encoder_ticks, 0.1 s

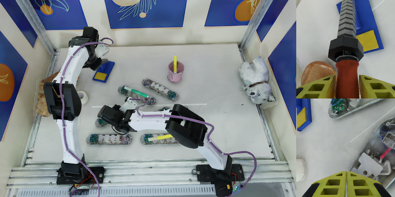R joints 68 128 90 -17 36 95, 297 150 56, 72 20 -67, -37 -70 -61, 0. L joints -7 123 119 -62 -12 36, 510 278 155, 39 17 -90, -56 -74 -38, 26. Camera -164 -6 956, 50 1 -86, -2 -100 -2
2818,3499,3072,1849,2463,3130,0,1967,3452,3398,1342,1914,2457,26

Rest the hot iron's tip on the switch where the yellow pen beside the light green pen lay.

2821,3495,3063,1854,2464,3134,0,1969,3422,3374,1336,1915,2458,0
